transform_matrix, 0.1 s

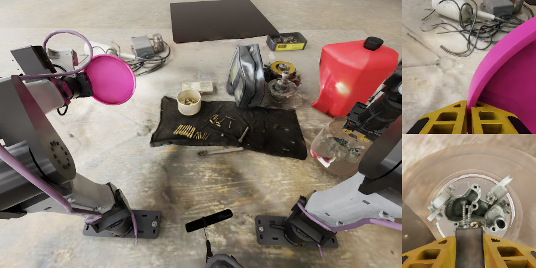R 246 -423 123, 26 -22 -94, -65 -76 0, 22. L 369 410 190, 86 19 -47, 22 -98 1, 2. Camera -107 5 553, 61 4 -79, 5 -100 -1
right matrix: 0.716 -0.647 0.260 0.246 -0.610 -0.762 -0.217 -0.423 0.339 -0.004 -0.941 0.123; gripper: 0.022
left matrix: 0.452 0.222 0.864 0.369 0.114 -0.975 0.190 0.410 0.885 0.012 -0.466 0.190; gripper: 0.002

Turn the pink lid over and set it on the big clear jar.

right matrix: 0.710 -0.634 0.307 0.253 -0.581 -0.773 -0.252 -0.430 0.397 0.001 -0.918 0.137; gripper: 0.018
left matrix: 0.427 0.213 0.879 0.372 0.099 -0.977 0.189 0.410 0.899 0.006 -0.438 0.196; gripper: 0.000
